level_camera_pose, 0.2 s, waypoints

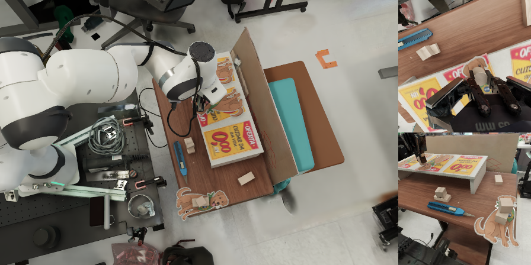R 16 1040 448, 0 100 0, 8 0 100, 29. Camera 1159, 1 95 30, 100 -1 0
R504760362500600500508500600029

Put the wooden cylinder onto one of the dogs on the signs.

R504762362500600500507500600000
